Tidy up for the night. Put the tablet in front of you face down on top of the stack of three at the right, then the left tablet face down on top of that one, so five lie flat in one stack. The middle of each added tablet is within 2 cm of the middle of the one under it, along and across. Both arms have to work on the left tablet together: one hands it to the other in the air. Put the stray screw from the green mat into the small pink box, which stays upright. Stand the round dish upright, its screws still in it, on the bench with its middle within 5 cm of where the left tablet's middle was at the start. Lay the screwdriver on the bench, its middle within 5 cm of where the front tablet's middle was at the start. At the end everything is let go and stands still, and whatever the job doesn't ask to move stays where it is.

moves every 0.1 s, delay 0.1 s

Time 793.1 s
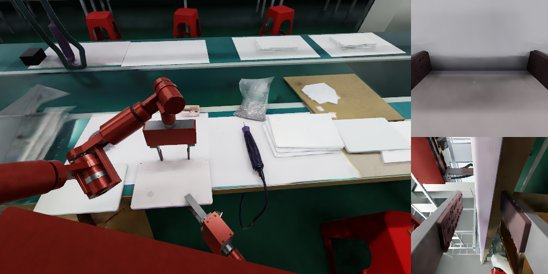C549 R485653318437499578499600500037e553626199 L471655357499600497600501507093e423603321 E511549

hold
R498500500500501500479 L500494502
R497499500500501500479 L499487504500500499500
R498499500499500500476 L490485506503502493500
R500500500500500500481e508505500 L483484509506503488500
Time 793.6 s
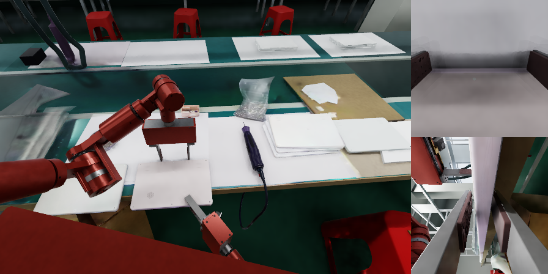C549 R485654318438500579500600500010e552626199 L471650358505600499600495505093e418605319 E511549

R500500500500500500491e510506501 L471489511510503483460
R501499500499500500491 L464494511512503477460
R500499499500500500491 L460497509512503476469
L461496509513504476486
R500492500 L461497508513504476494
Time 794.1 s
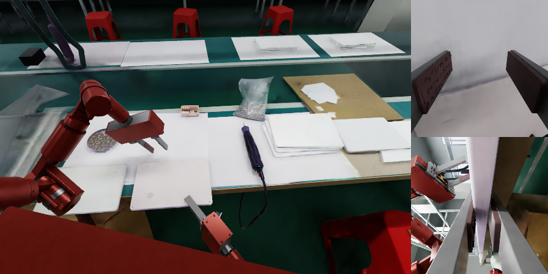C549 R485654318438500579500600500010e556628199 L453646364545588517589455492048e390617306 E511549

R500484500e513506497 L460496509512503476500
R504471500e521509495 L461494504511503477500
R507459501 L462492499511503477500
R524466503 L465489479507500481500
R541478504502500500491 L467485463503498485500
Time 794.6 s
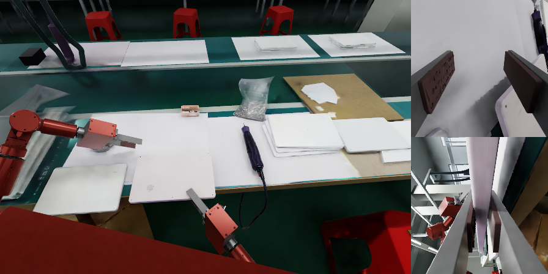C549 R489638319438500579499600499010e568632198 L433641363578555529562425476047e370625280 E511549

R553487506503500499491 L468484453502498487500
R558491507502499500491 L468483449502497488500
R560494507502499499491 L469483447502498488500
R560495507502500499491 L468482447501498488500
R560493507502499500491e542495499 L470485447500497489500
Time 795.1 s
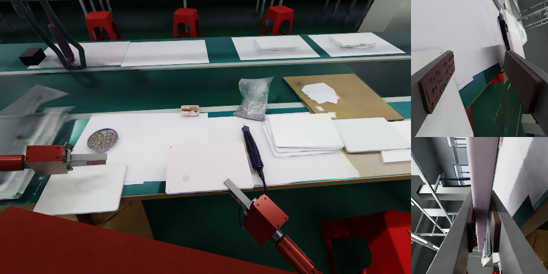C549 R521633323439497579500600504010e599637202 L415631336588534533543414474047e368627251 E511549

R560493508502499500491 L472487447500496489500
R558493513501501500491 L479503447498492491500
R556495517499501500491 L486518447495488494500
R554497525496501499491 L492527448493485496500
R552498532494502498491 L494533449493484497500
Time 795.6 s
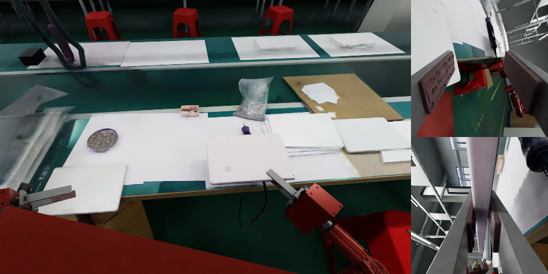C549 R552631331439498579500600502010e619633206 L405634308585524547534407485047e380626224 E511549

R551498534495503498491 L486531463494482494500
R551498534495503498491e531485525 L478527478496481490500
R551498534494503499491 L469523494499480486500
R551498535494503498491 L462519506501478482500
R551498535494503498491 L465517513502480483500
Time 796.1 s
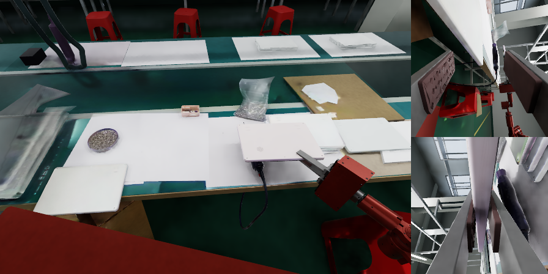C549 R580631350443509582502600491010e637625221 L391649298566511574515401501047e397624212 E511549

R551497536495503499491 L470515515502482485500
R550497535495503499491 L488509521501489491489
R550497534494503499491 L505504527500495496489
R539496527496502499491 L510501523
R529497520497502499491 L510500518e505502504
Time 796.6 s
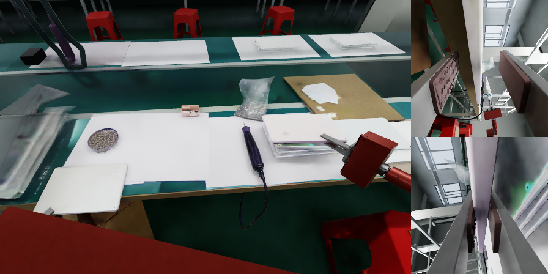C549 R607631367448519583505598480010e646616234 L386653309552501585500400501037e402628217 E511549

R514498510 L505500510e500500500
R503498503e497501502 L501500502
hold
hold
R501498500
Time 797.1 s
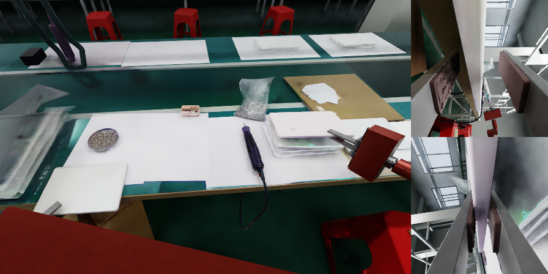C549 R610631370448521583505597478010e646615238 L388653311552500585500400500037e403628218 E511549

R500498500
hold
hold
hold
R502505502 L500500500500500501479
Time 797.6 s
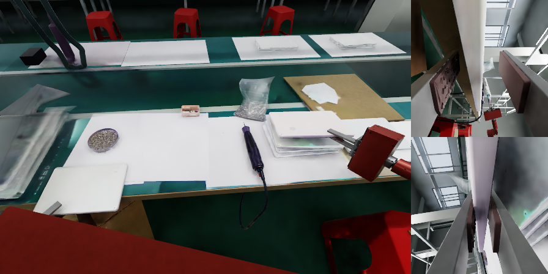C549 R609630370448521583505598478010e646615239 L388653311552500585500400500037e403628218 E511549

R503510504 L500500500500501501479
R502512504500501500491 L500500500500501500476
R501512504 L500500500500500500481
R501508503497500499514 L500499500500500500491
R499503502494500497509 L500500500500500500491
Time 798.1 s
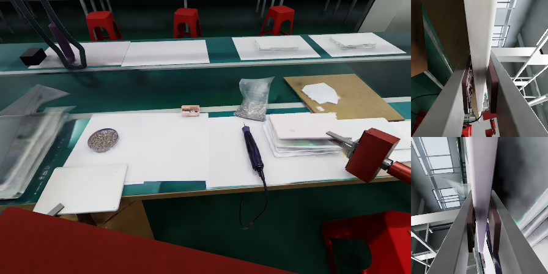C549 R610635372449522583504597477016e645615241 L388654311552501585500400501009e403628218 E511549

R500504502493500495514 L500500500500500500491
R501504503493499494510
R500504503493499494513 L501494500
R500503503494499495509 L501488500
R502502498497499497500 L513484502502501500491
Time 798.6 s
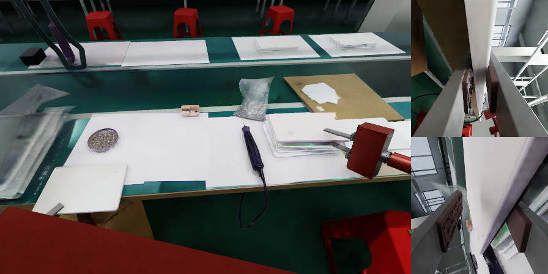C549 R610638373450538578513592464040e649610244 L388652311552502585501400502009e405627217 E511549

R505500493 L526482503504501500491
R509500487 L541485504504502500491e529494493
R512500484 L551488505505502499491e535493494
R512500483 L554488505506502499491
R511501482 L554488505506502499491
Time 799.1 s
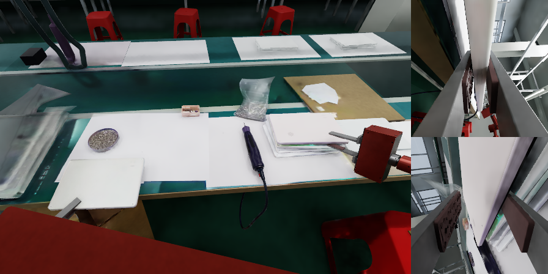C549 R614637366450538578513592463040e651609239 L410645313555495583501400493009e417624213 E511549

R494500478505495498506 L554488506505503500491
R477501474510489497506e491516480 L554489506505503500491e496479465
R461502470514484497500e483523482 L554489504505502499491
R449503467517481496500 L555489502505503498491
R446502466518481496500 L554488504505503499491e490492485
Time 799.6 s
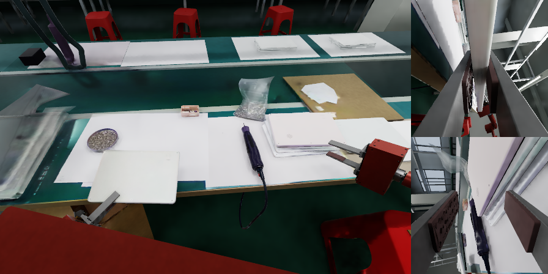C549 R600636353435525572526596489045e648615230 L440639316560486579500402482009e423618205 E511549

R446501466518481496500 L554489505505502499491e490495489
R446502465518480496500 L552490504505502500491
R446500465518480496500 L553488505505503500491
R445500467516485497500 L542490504504502499491e496504503
R445501469513489499500 L530493503503502499491e495505503
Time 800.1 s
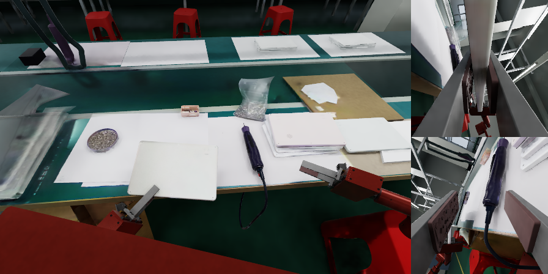C549 R571635335415509552530590533045e636625225 L468634318563479575499404474009e421617202 E511549

R443502472507499505500e466523476 L515496501
R442501476501508510500e455527460 L503497500
R440503476499511512500 L500499500e481503499
R440502477499512512500 Le475505499
R441501477498513512500
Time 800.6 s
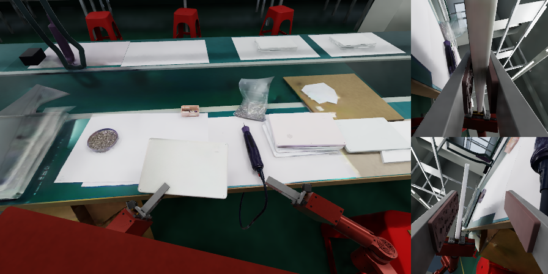C549 R540635322421493561519591536045e612634209 L472634318564478574499404472009e416619203 E511549

R441501477498513513500
R442501477498513513500 Le478504501
R440500476497513513500 Le471505502
R442499481497511512500
R447498486498510511500
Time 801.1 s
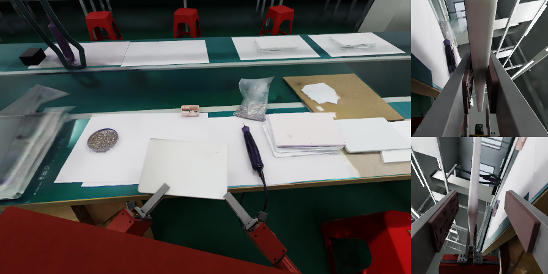C549 R508637311442479579507595530045e572631191 L472633318564478574499404472009e409620203 E511549

R460494503499507508492e449480505 Le477504503
R470491519499503504492 Le472505504
R480491522
R486492519
R493496510
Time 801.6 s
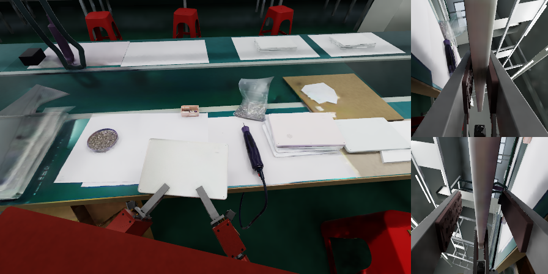C549 R494633318449476583501596528038e552625194 L472633318564478574499404472009e404621204 E511549

R498499502e504503503 Le485502504
Re505503501 Le487502503
hold
hold
hold
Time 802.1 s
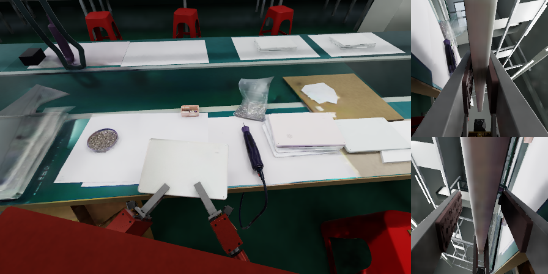C549 R493633319449476583501596529038e552626196 L472633318564478574499404472009e402621205 E511549

R499499500500500500461
R499499500500500500461
R500500500500500500478
R500500500501500500491
R500499500501500500491e506503501
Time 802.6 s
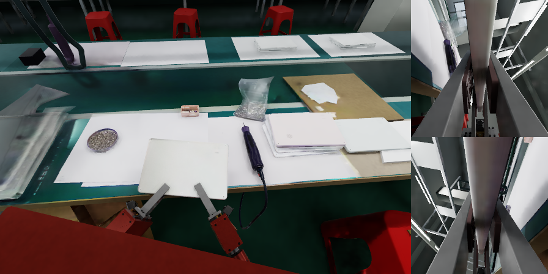C549 R493633319449476583501596529010e553626196 L472634318564478574499404472009e401621205 E511549

R500499500500500499491e506503500
hold
hold
hold
hold
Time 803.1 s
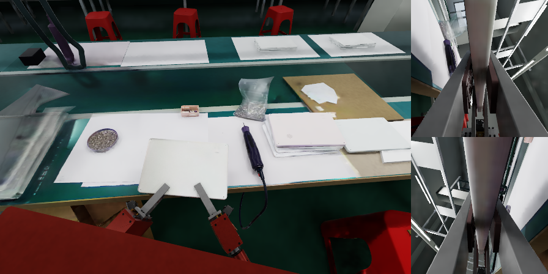C549 R493633319449476583501596528010e553626196 L472633318564478574499404472009e401621205 E511549

hold
hold
hold
L500499500500500500525
L500499501500500500525
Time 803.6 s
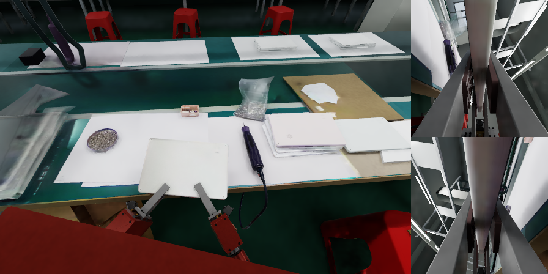C549 R493633319449477583502596528010e554627196 L472633318564477573499404472020e400621204 E511549

L495502494500500500514
L489505487e486494494
R513498502498499501491 L482507480e482489489
R526498504497498501491 L478509474
R542498506495497500491 L477510472
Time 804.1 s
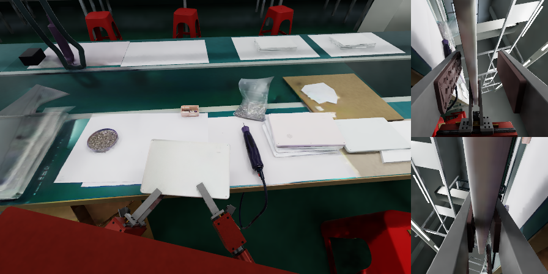C549 R499633320448479583501597526010e562629196 L465634311564476573497404471033e396618201 E511549

R554497508493496499491 L476510472
R559496509494496499491 L481508478
R559497508493495499491 L487506484
R559496509493495499491 L494503492e489496498
R560497509494496498491 L498501498e489499501
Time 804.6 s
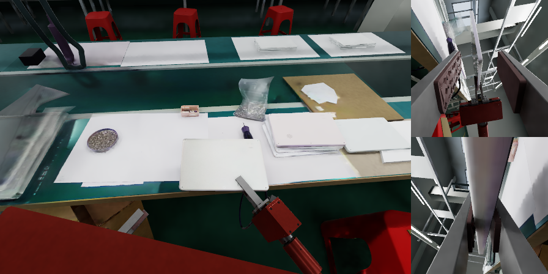C549 R530631324441489580499599513010e597635199 L456638300564476573498404471033e393612196 E511549

R558497515493497499491
R556497521493499499491
R554497528494501498491e548484523
R552498532494502498491e540483525
R551497534495502497491
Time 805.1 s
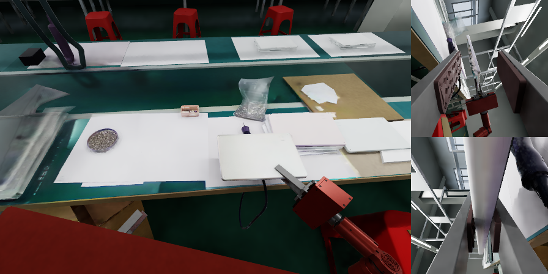C549 R559630335440500580500600500010e630629211 L456638300564476573498404471033e391612196 E511549

R551496535495503498491
R551496535495503499491
R551496534494503499491
R551495534494503498491 Le495500501
R552495535495503498491 Le494500501
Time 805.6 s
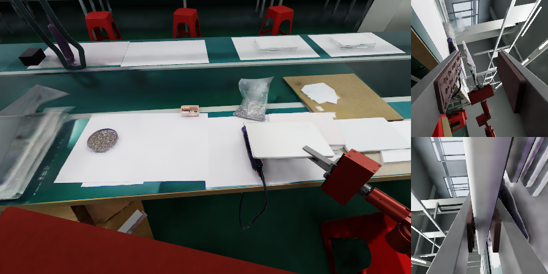C549 R585629353443511582503599489010e646618225 L456638301564476573498404471033e391612196 E511549

R551495535495503499491e511484525
R550495534494502499491
R538496526495502499491
R528495520497502499491
R515497511
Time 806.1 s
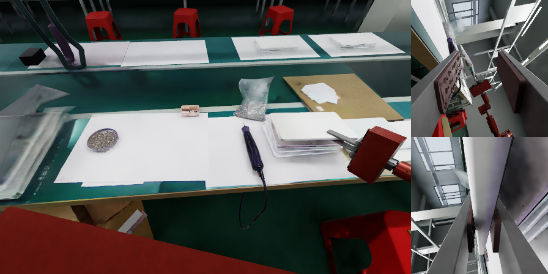C549 R609628368447521582506598479010e652610236 L456638300564476573498404471033e390612197 E511549

R503497503
hold
hold
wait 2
R500502503
R499506506
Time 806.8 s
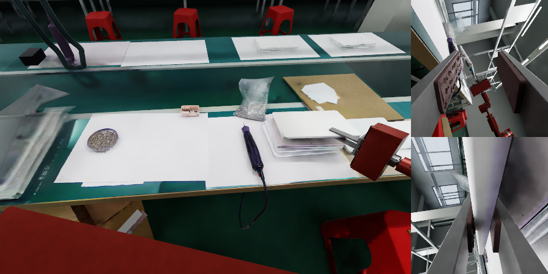C549 R610628369447521582505598479010e652609239 L456638300564476573498404471033e390612197 E511549

R497508508
R497509510500501501491
R497508509
R497507507
R498505504497500498514
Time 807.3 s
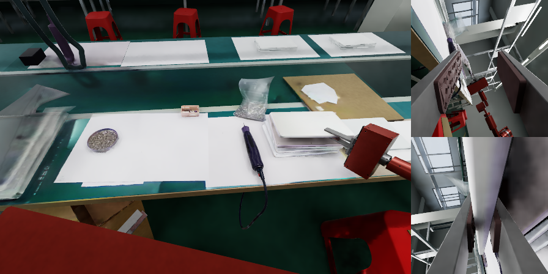C549 R609633374448521583505598479010e649610243 L456638300564476573498404471033e390612197 E511549

R499503502495500497509
R500504503493499495514e505490508
R500504504492499494510
R500503503493499494513
R500503503494500495509
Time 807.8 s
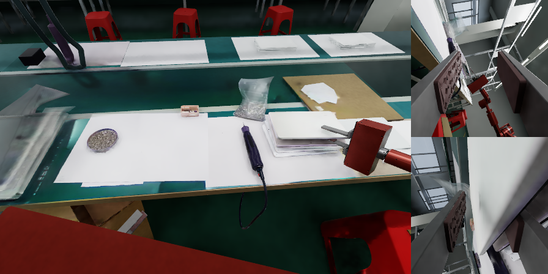C549 R607635375449535578512593466037e650606247 L456638300564476573498404471033e390612197 E511549

R500501502497500497500e497500505
Re495506501
hold
R500502499
hold
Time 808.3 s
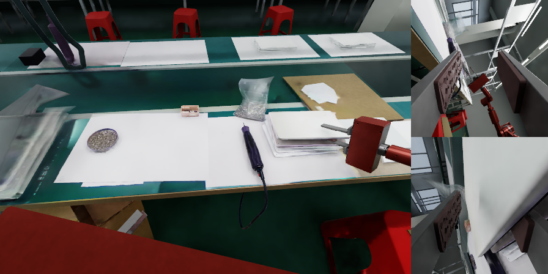C549 R608635376450539577514592463040e651605249 L456638300564476573498404471033e390612197 E511549

hold
hold
hold
R503500496
R506500492
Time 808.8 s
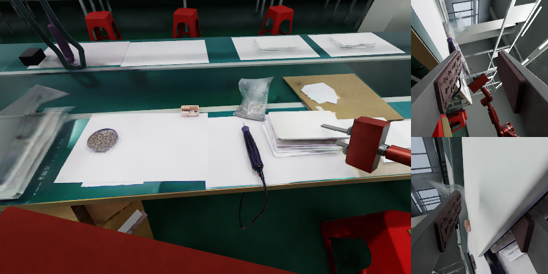C549 R607635375449538577514592463040e651605247 L456638300564476573498404471033e390612197 E511549

R509500487
R512499484e503506483
R513500483e503506483
R512501483
R509500483501499500500
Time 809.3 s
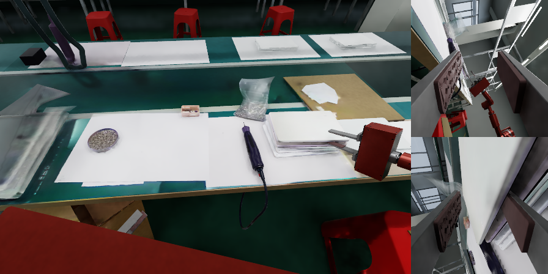C549 R613635367449538577514592463040e653607240 L456638300564476573498404471033e390612197 E511549

R506498483502499499500
R482496484508498494532
R460494484514496490532
R448492484516494488516
R442492484518494487500
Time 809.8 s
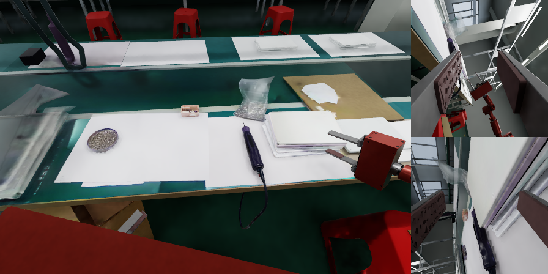C549 R600631359449530581529594483072e653610231 L456638301564476573498404471033e390612197 E511549

R439491485519494487500e481521492
R438491485519493487500e478522496
R438491484519493487500
R438491484519494487500
R442492486517494485500
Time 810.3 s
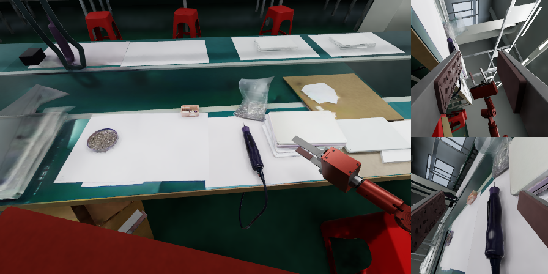C549 R567625351445513583552582522072e642621229 L456638300564476573498404471033e390612197 E511549

R446494488514494484500
R465501495505498481500
R481508501496502477500
R492510506493504475500
R494511506491504474500
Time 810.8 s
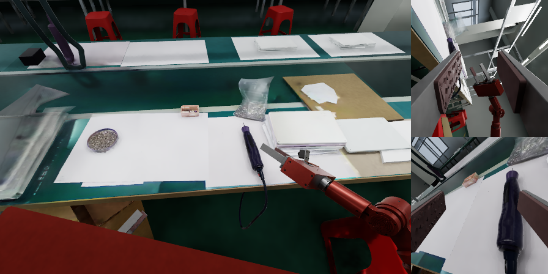C549 R550627349450531581579555527072e622629236 L456638300564476573498404471033e390612197 E511549

R495510506491505473500e461499544
R495509507491505474500e460493547
R494509507490504475500
R494509506491504474500
R495513509493504479500
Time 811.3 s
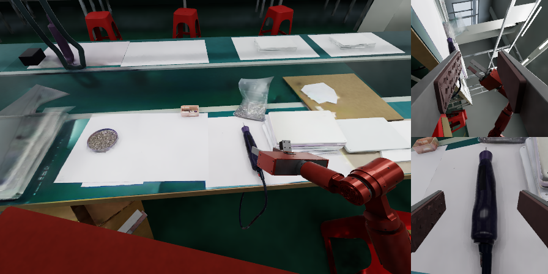C549 R547634352482564575598514512072e605627257 L456638300564476573498404471033e390612197 E511549

R495518511495503485500
R497519510498501493500
R498518508
R500510504
R501503501
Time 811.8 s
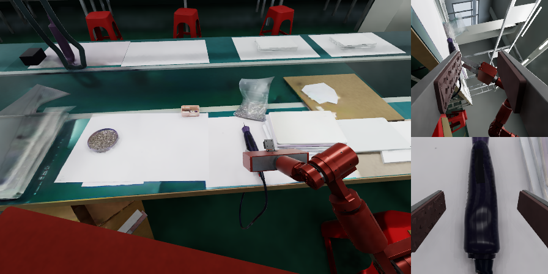C549 R545643357492569572600502510072e597623265 L456638300564476573498404471033e390612197 E511549

hold
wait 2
R500506504
R500511508499501500500
R499514510499502500486
R499516511500501499486
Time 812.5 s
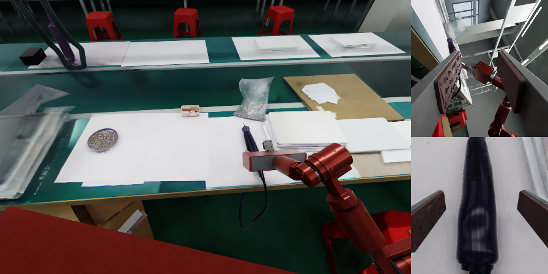C549 R546647360493570571600502508063e597623265 L456638300564476573498404471033e390612197 E511549

R499513509500500499495
R500510506
R500506503500500500460
R500501501500500500460
R500500500500500500460
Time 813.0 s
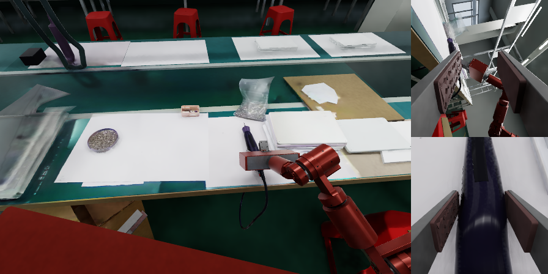C549 R545651363493569572600501508043e596623265 L456638300564476573498404471033e390612197 E511549

R500500500500500500460
R500500500500500500460
R500500500500500500460
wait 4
R500493500
R499486500
R488484498500497500490
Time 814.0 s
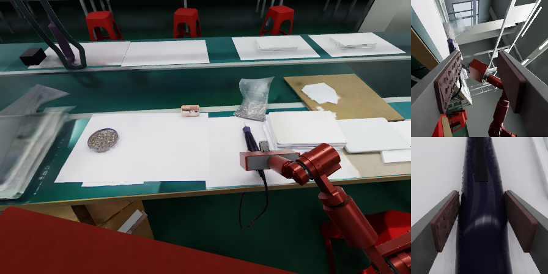C549 R546650362494571571600500508043e595622266 L456638300564476573498404471033e390612197 E511549

R477483498501494501490
R462489496501491501490
R451496494500488500490
R446498492500487500490
R446498493501487500490
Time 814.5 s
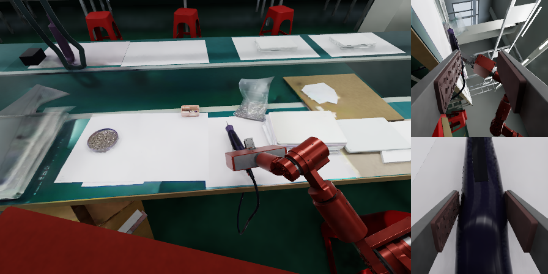C549 R525646360481570569597501525043e588619270 L456638300564476573498404471033e390612197 E511549

R446498493500487500490
R446498492500487501490
R445497492501487501490
R446498492500488500490
R446498493500487500490
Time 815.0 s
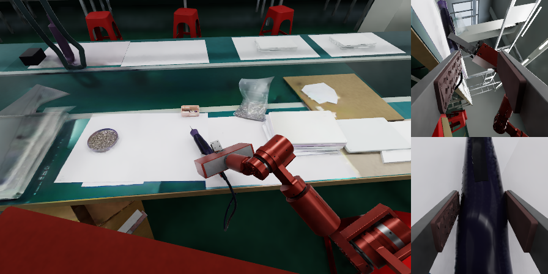C549 R496646356465570562588501548043e576614273 L456638300564476573498404471033e390612197 E511549

R445498493500487501490
R454501493500489501490
R462503494501491500490
R477508497501495500490
R491512498
